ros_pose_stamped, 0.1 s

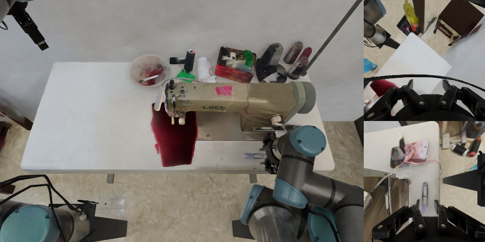R 241 -309 43, 16 -1 -99, -99 3 -16, 46. L 520 429 333, 0 0 -100, 77 64 0, 87. Camera 2 5 853, 43 -1 -90, 0 -100 1
right_pose: {position: {x: 0.2408, y: -0.3088, z: 0.0429}, orientation: {x: -0.695, y: 0.715, z: -0.056, w: 0.054}}
right_gripper: {position: 0.0459}
left_pose: {position: {x: 0.5198, y: 0.4292, z: 0.3326}, orientation: {x: -0.427, y: -0.904, z: 0.000, w: 0.001}}
left_gripper: {position: 0.0872}

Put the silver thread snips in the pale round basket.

right_pose: {position: {x: 0.2422, y: -0.3091, z: 0.0405}, orientation: {x: -0.696, y: 0.715, z: -0.047, w: 0.048}}
right_gripper: {position: 0.0452}
left_pose: {position: {x: 0.5198, y: 0.4292, z: 0.3327}, orientation: {x: -0.427, y: -0.904, z: 0.000, w: 0.002}}
left_gripper: {position: 0.0876}
